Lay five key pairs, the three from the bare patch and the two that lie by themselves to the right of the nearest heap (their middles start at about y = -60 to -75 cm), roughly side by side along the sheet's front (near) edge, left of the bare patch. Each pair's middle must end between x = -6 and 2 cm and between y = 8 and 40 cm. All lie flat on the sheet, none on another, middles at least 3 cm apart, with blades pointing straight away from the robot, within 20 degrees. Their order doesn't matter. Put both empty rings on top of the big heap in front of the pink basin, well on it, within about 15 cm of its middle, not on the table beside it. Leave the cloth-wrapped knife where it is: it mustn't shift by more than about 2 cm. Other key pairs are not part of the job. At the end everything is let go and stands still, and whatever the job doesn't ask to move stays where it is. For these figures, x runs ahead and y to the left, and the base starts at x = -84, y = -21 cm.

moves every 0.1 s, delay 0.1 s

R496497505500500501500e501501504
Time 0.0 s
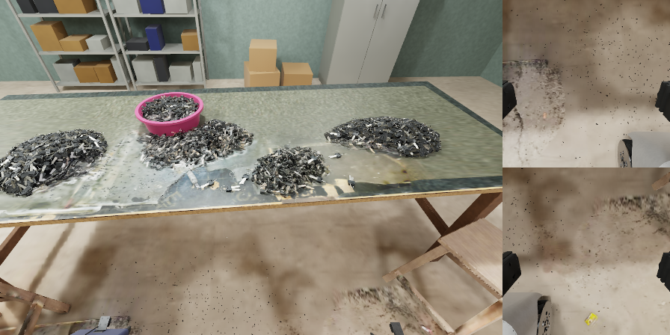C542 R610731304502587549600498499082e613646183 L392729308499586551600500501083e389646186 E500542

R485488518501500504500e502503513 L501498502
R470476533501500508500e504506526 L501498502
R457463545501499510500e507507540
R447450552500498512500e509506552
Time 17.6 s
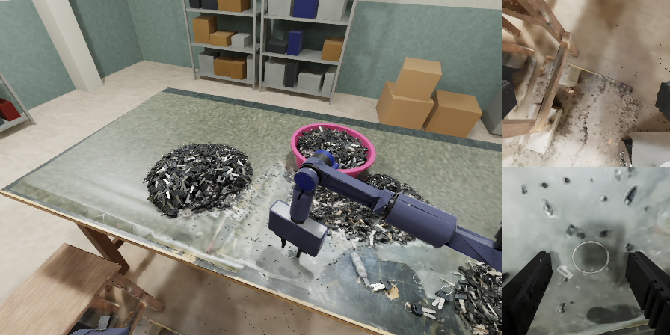C542 R531660339501600500579499439043e606582296 L392724305499586551600500502083e391641182 E500542

hold
R500502500
R499503500
R500503500
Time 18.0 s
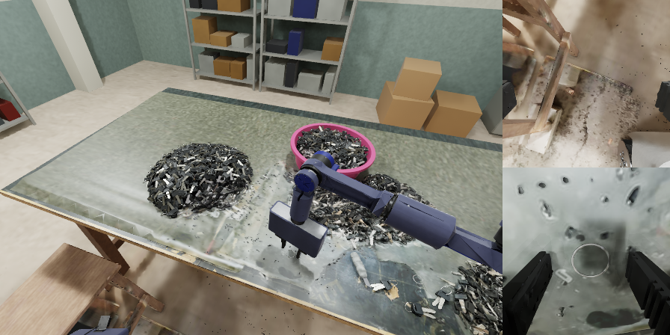C542 R531661339501600500579499439043e606583296 L392724305499586551600500502083e391641182 E500542

R500502500
R500502500
R499502500
hold
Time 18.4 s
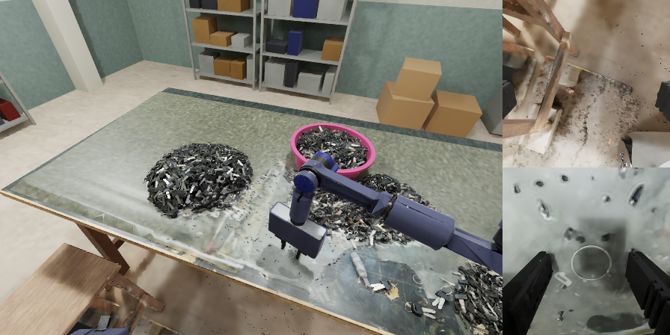C542 R531662339501600500579499439043e606583296 L392724305499586551600500502083e391641182 E500542

R500502500
R500502500
R500502500
hold
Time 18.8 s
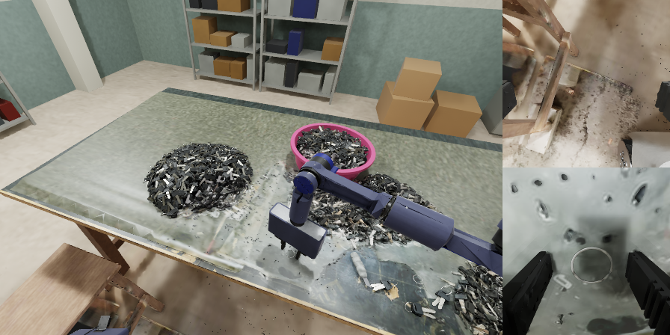C542 R531663339501600500579499439043e606583296 L392724305499586551600500502083e391641182 E500542

hold
hold
hold
R499501499500500501490
R499502498500500501490
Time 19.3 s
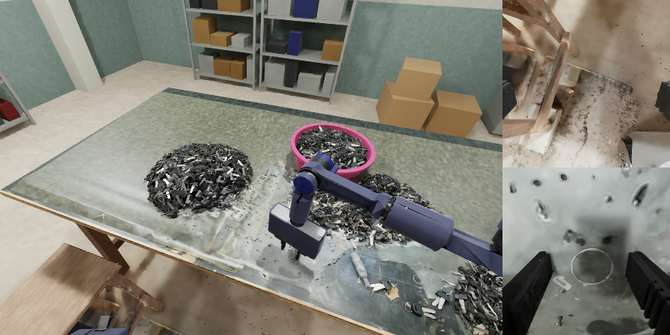C542 R531663339501600500579499439041e606583296 L392724305499586551600500502083e391641182 E500542

R500501499500500500495
hold
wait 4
R501501499
R501501499500500500483
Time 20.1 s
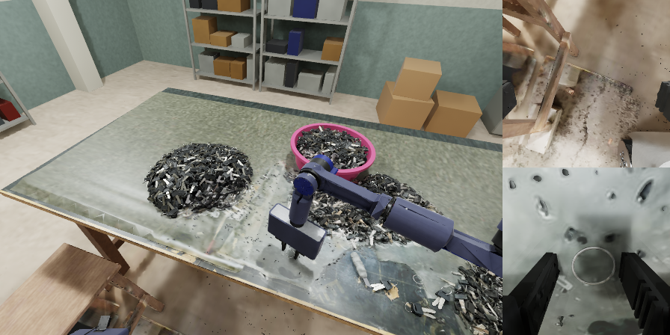C542 R531663339500600500579500439035e606584295 L392724305499586551600500502083e391641182 E500542

R500500500500500500483
R500501500500500500491
R500501500500500500494
R500500500500500500494
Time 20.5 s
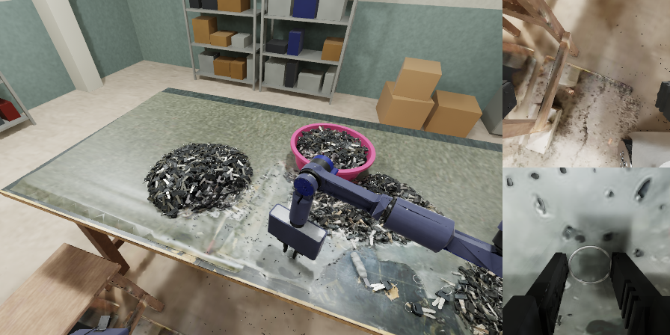C542 R531663338500600500580500439025e606584295 L392724305499586551600500502083e391641182 E500542

R500500500500500500494
R500494500500500500504
R500488500
R500486500500500500490
R500486500
R500486501500500500504
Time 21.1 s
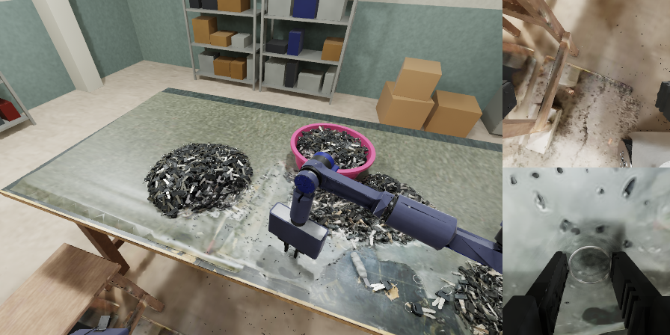C542 R531659338501600499580499440025e607582296 L392724305499586551600500502083e391641182 E500542

R500486500
R500486500500500500490
R500488500
R500494500500500500504
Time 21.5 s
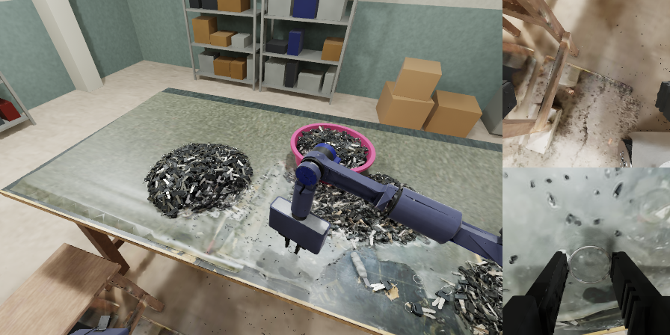C542 R531654338501600499580499440025e607580297 L392724305499586551600500502083e391641182 E500542

hold
R500500500500500500490
hold
R513498510500503499504e506495501
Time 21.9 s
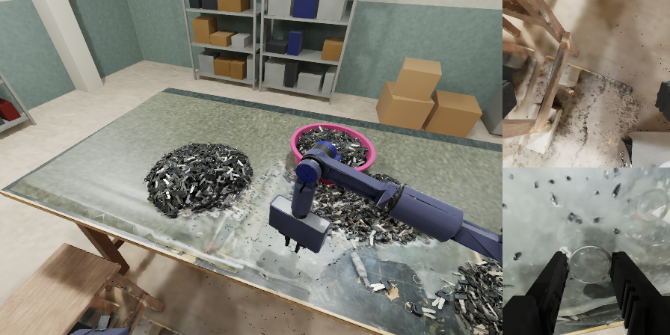C542 R531653338501600499580499440025e609577297 L392724305499586551600500502083e391641182 E500542

R545491534499511498500e518481504
R581480559499521497490e532465505
R605467571500527498490e539456503
R611456567502528500504e540454499
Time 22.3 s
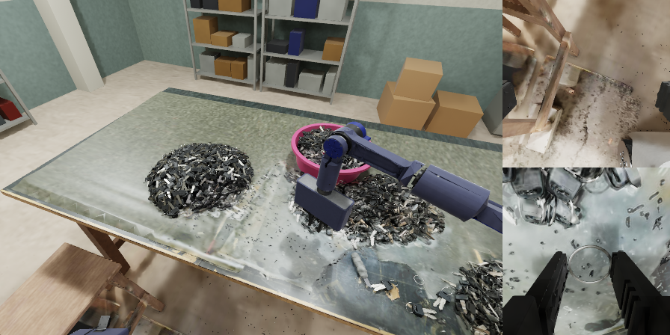C542 R560649361503600497559496420025e616571298 L390728308499586551600500501083e387645186 E500542

R598455551503525502500e535460496
R563468530502516503490e522474496
R525486511501506501504e508490498
R504497502
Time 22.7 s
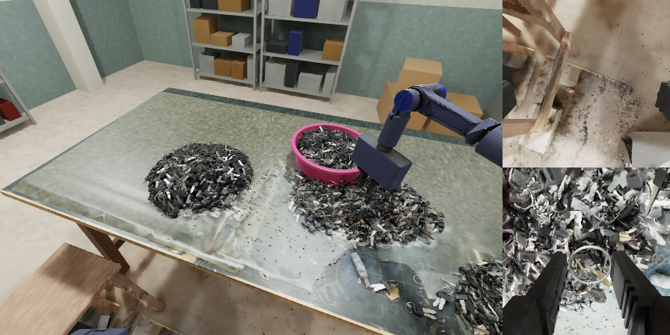C542 R590635375500600500537500407025e627559298 L391728308500586551600500501083e387645186 E500542

R500500500500500500490
R499501500500500500504
hold
hold
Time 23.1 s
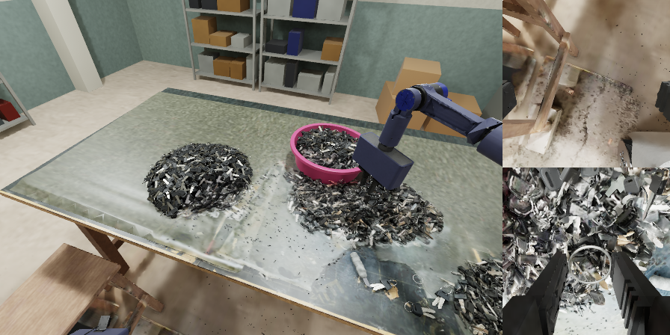C542 R590631375500600500538500408025e629555297 L392724305499586551600500502083e391641182 E500542

R500506500
R499512501
R499514501
R499514500
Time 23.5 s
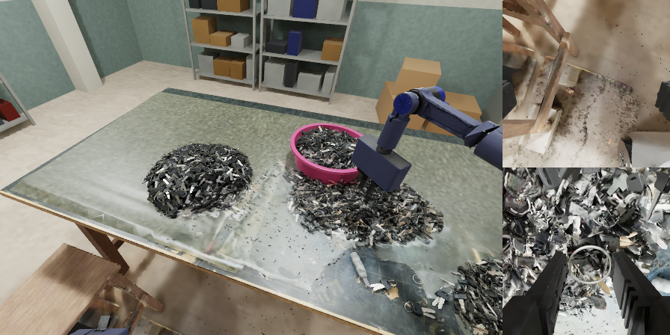C542 R590635375500600500538500408025e629556297 L392724305499586551600500502083e391641182 E500542

R500514500
R500510500
R499510500
R499512500
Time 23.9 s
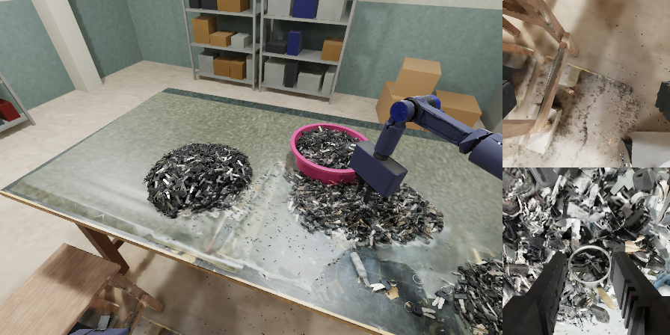C542 R589639375500600500538500408025e628559297 L392724305499586551600500502083e391641182 E500542

R500513500
R500512500
R499510500
R499509500
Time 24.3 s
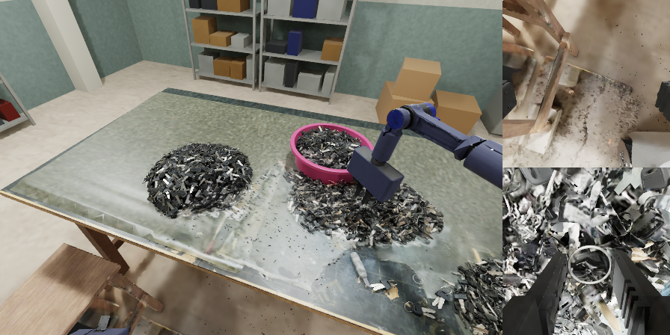C542 R589644375500600500538500408025e627561297 L392724305499586551600500502083e391641182 E500542

R499507500
R499505500
R500505501
R500503501500500500514
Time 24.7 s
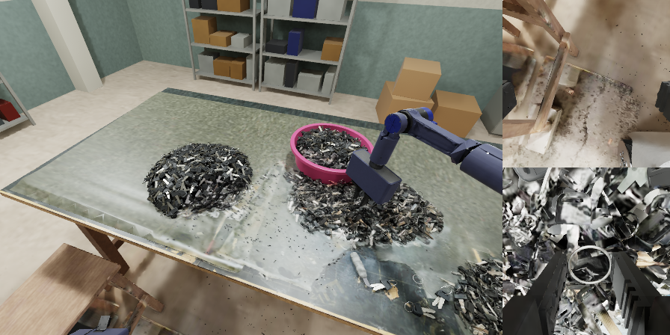C542 R589647375500600500538500408025e627562297 L392724305499586551600500502083e391641182 E500542

R500501500500500500513
R499501500500500500506
hold
hold
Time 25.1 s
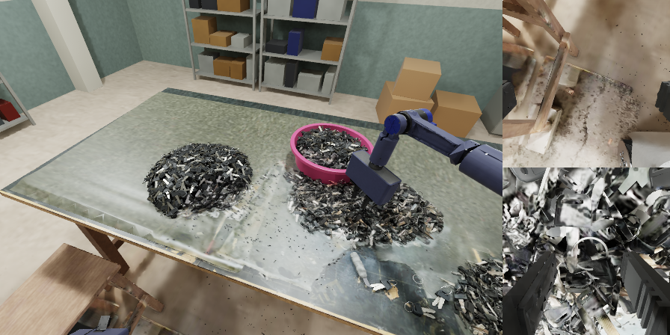C542 R589647375500600500538500408038e627562298 L392724305499586551600500502083e391641182 E500542

hold
R500494500
R500488500
R500486500
R500486500
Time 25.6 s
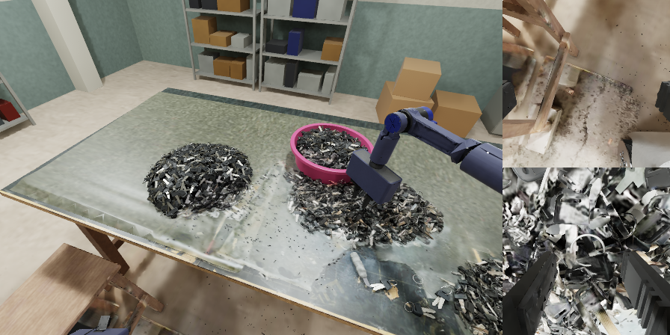C542 R589645375501600499539499408038e627561298 L392724305499586551600500502083e391641182 E500542

R500488501
R500494501
hold
hold
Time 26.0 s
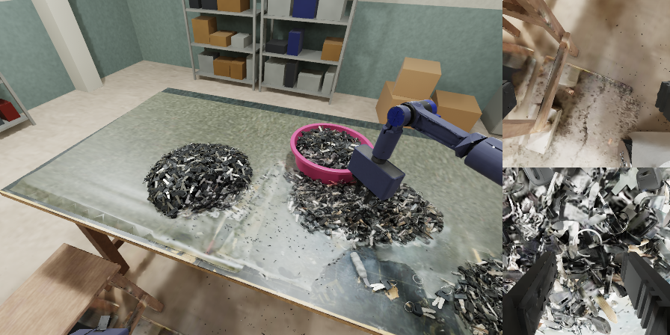C542 R590642375501600500539499408038e628559298 L392724305499586551600500502083e391641182 E500542

hold
R505499500e504499499
R522498501501499499500e513497496
R544495503502497497500e526493492
R565492501503496496500e537489486
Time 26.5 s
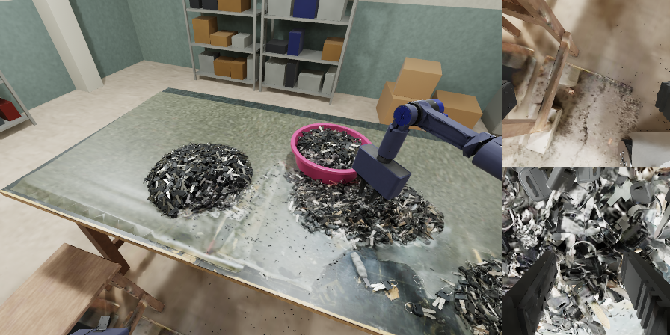C542 R599640376502600501541500409038e635557295 L392724305499586551600500502083e391641182 E500542

R582490496503496495500e548486479
R598489489503496494500e555484471
R608489479502495494500e559483463
R615489466501494493500e561482453
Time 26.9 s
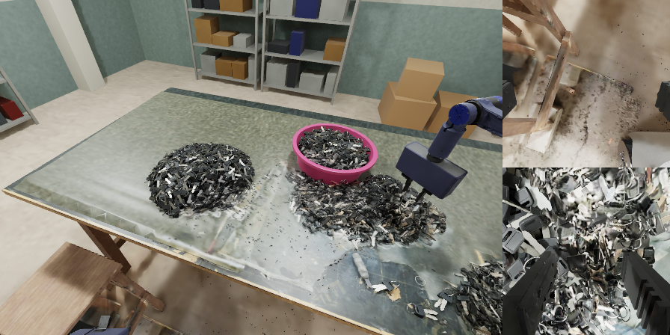C542 R639640373510599505549500413038e656556285 L392729307499586551600500502083e391646185 E500542

R617491452500494494500e561481443
R614494438499495495500e558483434
R607498424498495496500e552485426
R596503412496495499500e545488420
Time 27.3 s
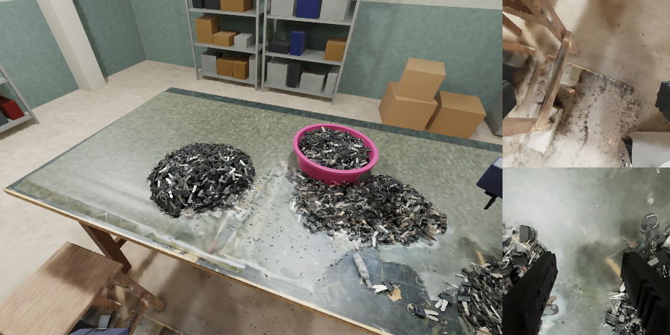C542 R682638352517598506556495418038e677550263 L393729307499586551600500502083e391646185 E500542

R582509404496496501500e536492417
R565515399496496502500e527496414
R549519398497496504500e518500415
R532522402498497505500e510503419
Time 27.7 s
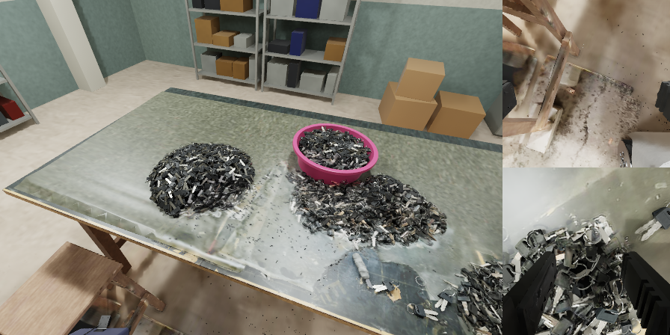C542 R717644306514599501565492424038e692547224 L393729308499586552600500502083e391646185 E500542

R518524409498498506500e502505427
R507524419498498507500e497505436
R498522433499498506500e494508445
R492518449501498505500e492508455
